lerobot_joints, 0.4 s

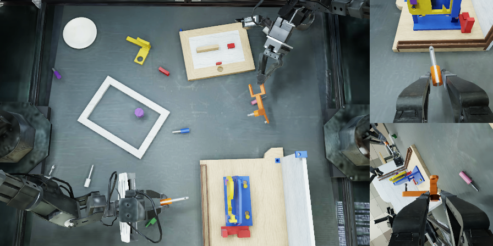R joints -60 21 25 49 86 -40, 150 -191 91, -75 42 -51, 33 -44 -84, 13. L joints -38 13 44 -67 -41 36, -158 55 70, 7 -86 -50, -100 -8 0, 13. Camera -122 3 857, 20 0 -98, 1 -100 0
{"right_j1.pos": -59.6, "right_j2.pos": 20.7, "right_j3.pos": 25.0, "right_j4.pos": 48.8, "right_j5.pos": 85.8, "right_j6.pos": -40.1, "right_grip.pos": 21, "left_j1.pos": -38.4, "left_j2.pos": 13.3, "left_j3.pos": 43.8, "left_j4.pos": -67.1, "left_j5.pos": -40.7, "left_j6.pos": 35.6, "left_grip.pos": 22}

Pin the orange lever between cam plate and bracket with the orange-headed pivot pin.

{"right_j1.pos": -48.8, "right_j2.pos": 25.4, "right_j3.pos": 40.5, "right_j4.pos": 82.3, "right_j5.pos": 85.6, "right_j6.pos": -72.1, "right_grip.pos": 11, "left_j1.pos": -22.2, "left_j2.pos": 14.8, "left_j3.pos": 38.0, "left_j4.pos": -48.1, "left_j5.pos": -29.8, "left_j6.pos": 31.8, "left_grip.pos": 12}
